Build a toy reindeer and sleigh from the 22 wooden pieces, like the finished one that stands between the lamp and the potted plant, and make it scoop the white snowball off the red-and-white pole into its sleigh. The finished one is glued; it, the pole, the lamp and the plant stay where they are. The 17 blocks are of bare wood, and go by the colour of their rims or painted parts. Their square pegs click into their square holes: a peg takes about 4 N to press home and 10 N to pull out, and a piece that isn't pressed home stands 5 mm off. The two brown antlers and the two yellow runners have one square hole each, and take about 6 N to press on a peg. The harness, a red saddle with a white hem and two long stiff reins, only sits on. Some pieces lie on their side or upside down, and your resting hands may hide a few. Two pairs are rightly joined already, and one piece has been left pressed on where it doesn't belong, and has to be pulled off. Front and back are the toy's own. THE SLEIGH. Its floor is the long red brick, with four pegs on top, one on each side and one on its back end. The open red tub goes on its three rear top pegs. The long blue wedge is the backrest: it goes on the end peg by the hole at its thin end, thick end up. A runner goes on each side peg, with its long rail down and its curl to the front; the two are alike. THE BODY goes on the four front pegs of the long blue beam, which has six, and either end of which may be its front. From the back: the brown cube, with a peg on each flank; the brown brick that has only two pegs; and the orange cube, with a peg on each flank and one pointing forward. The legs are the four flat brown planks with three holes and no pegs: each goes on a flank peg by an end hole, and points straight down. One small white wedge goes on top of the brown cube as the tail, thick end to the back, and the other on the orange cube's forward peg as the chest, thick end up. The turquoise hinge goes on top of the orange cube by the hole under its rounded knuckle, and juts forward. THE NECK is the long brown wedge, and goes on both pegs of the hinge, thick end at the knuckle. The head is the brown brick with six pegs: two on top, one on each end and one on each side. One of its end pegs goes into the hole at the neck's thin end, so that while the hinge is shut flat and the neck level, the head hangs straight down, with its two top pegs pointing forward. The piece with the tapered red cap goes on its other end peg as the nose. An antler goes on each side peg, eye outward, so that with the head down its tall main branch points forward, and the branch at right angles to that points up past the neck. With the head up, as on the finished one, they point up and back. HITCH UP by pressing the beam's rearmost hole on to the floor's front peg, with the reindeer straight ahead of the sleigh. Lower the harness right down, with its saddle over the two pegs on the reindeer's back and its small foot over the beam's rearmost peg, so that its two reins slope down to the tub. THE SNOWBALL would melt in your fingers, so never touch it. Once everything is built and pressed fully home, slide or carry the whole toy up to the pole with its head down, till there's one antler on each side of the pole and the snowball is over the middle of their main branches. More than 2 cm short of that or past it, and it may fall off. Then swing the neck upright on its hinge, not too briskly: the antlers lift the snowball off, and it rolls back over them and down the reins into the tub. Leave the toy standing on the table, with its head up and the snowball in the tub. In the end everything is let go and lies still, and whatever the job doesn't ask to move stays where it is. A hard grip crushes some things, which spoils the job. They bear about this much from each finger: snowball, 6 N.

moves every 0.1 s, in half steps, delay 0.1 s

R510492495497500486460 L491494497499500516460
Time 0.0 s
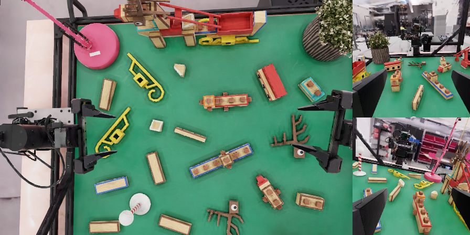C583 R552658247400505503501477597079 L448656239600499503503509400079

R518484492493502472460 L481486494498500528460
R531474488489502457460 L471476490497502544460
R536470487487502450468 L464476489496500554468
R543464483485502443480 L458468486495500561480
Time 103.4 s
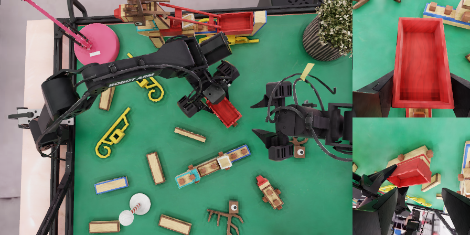C583 R531675253437575519501525403054 L508695261543575449422501437052

L501492499500500497490
L507478496497502492490
L504484498497502494490
L501490499
hold
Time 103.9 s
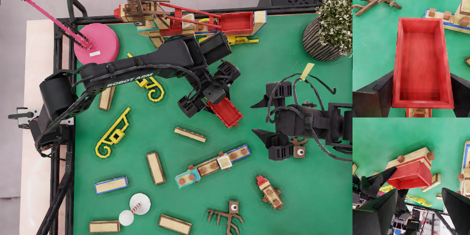C583 R531675253437575519501525403054 L508693261544573448422503438052

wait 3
L500500500
L501500501503498503490
L501504501502498507490
L499506501502500510490
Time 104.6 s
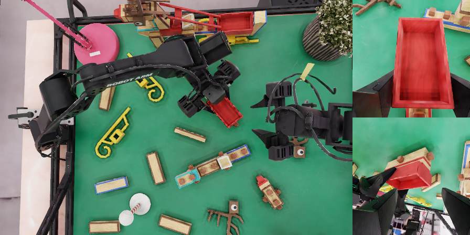C583 R531675253437575519501525403054 L508693261544574449422503438052

L499508501503500506490
L497510500506500503490
L496512502504500498490
L497508500504500496490
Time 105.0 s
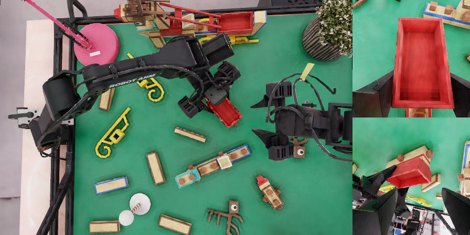C583 R531675253437575519501525403054 L508694261541576451422502437052

L497510500500500497490
L497512503496500502490
L497512503
L499514501496498504490
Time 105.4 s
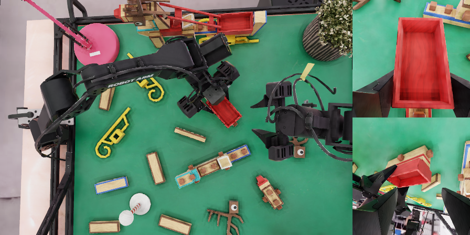C583 R531675253437575519501525403054 L508695261543575450422503437052

L499516501502498504490
L499516499506500505490
L496520499507500507490
L496520499509500505490
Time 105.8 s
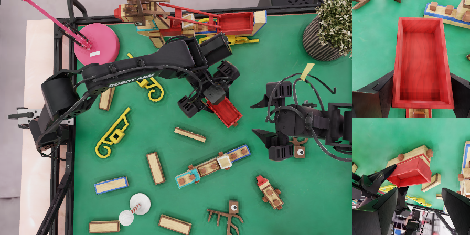C583 R531675253437575519501525403054 L508695261543575450422503437052

L494522500504500507490
L493526502497498509490
L500500500500500500490
L500500500500500500490
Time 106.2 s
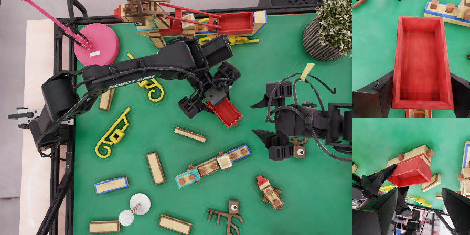C583 R531675253437575519501525403054 L508695261542576451422503437052

L496510502
L497508500
L503494497497500497490
L507476496494502492490
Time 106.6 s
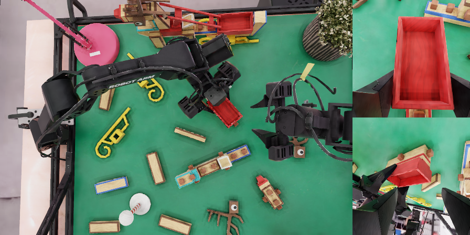C583 R531675253437575519501525403054 L508695261542576451422503437052

L506484497497502494490
L501492499
hold
hold
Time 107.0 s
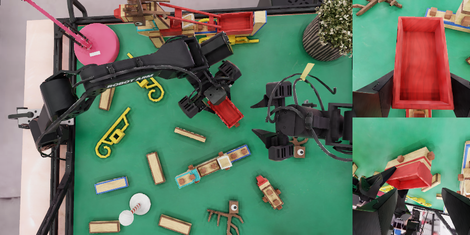C583 R531675253437575519501525403054 L509693261544574450422504438052

hold
hold
L501496501
L500494500
L499488501
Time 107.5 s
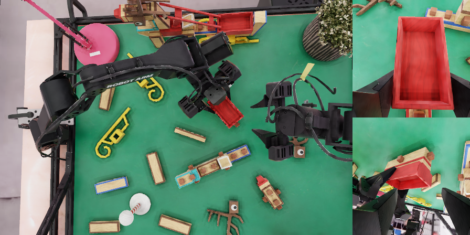C583 R531675253437575519501525403054 L509693261544574450422504438052

L497484500
L496488502
L496492502
L496500502
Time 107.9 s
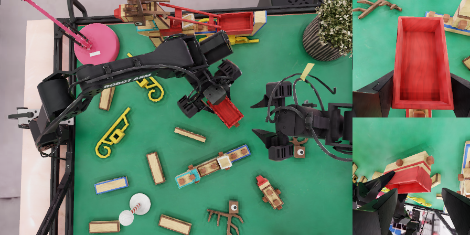C583 R531675253437575519501525403054 L508690261544574450422504438052

L497504500
L499506499
L500506500
L500504500
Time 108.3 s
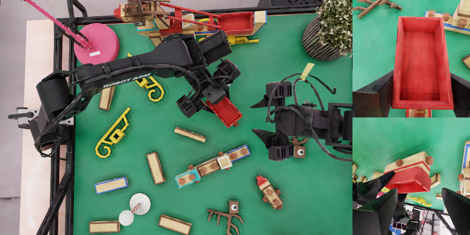C583 R531675253437575519501525403054 L508691261544574450422504438052

hold
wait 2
R500496494510488501500
R498490487520474499500
R498486479530460498500
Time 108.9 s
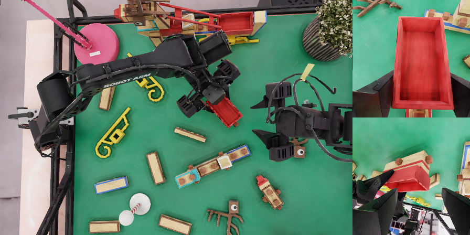C583 R531675252436575518506528404054 L508691261544575450422504438052

R495480476535454497500
R498480473540450499500
R496478472544446500500
R498478470545444501500
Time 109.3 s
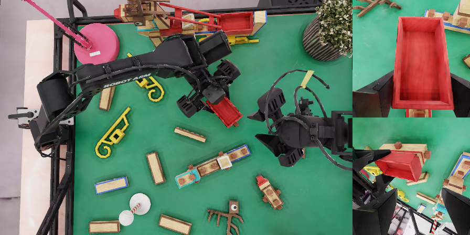C583 R530671247432572514536550421054 L508691261544575450422504438052

R498478470544444500500
R499478472544446500500 L504478490494496503490
R500478470547444500500 L505458480490494505490
R500478470547444503513 L511450447473486508490
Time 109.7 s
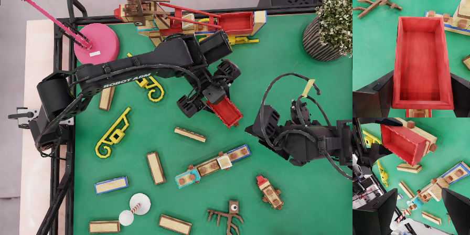C583 R530667242428569507560568459054 L508689260544574449423502437052

R502482472547446503513 L517454420459480514490
R500480470547446503508 L513462400450476522490
R500480470547446503500 L512462396447478525490
R499482472547448505500 L505468406453484524490
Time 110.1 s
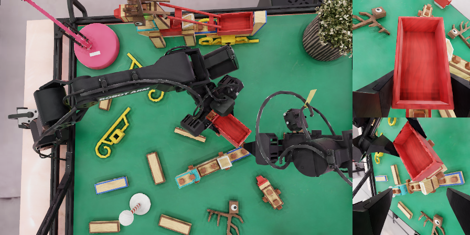C583 R530663236425566500566575507067 L511679244544563436433476430052

R500484473544450505500 L500472418460488526490
R498488476540454504500 L498480438470492521490
R495490479536460506500 L497484451475494518490
R491498483528470505500 L498492473485496510490
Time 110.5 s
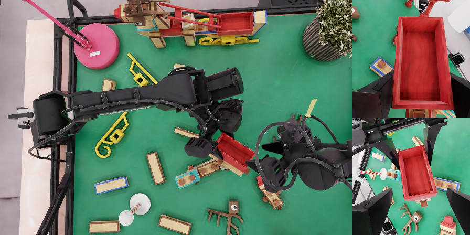C583 R530660231424565492554568549067 L512673229541552425446448434052

R488504486523476502500 L498496490494498503490
R493504493513488501500
R496500496
hold
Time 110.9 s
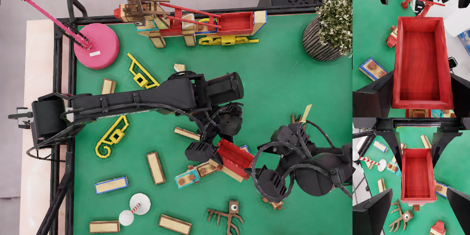C583 R528661229424565490544562565067 L512672226540550423448443436052

hold
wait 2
R489510500497498500500
R476520502
R472526501
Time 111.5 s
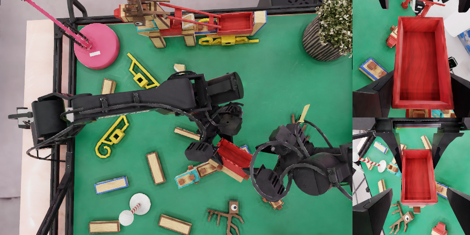C583 R527662229424564490544563564067 L511672226540550423448443436052

R472526498
R477520498
R483516498
R491510497
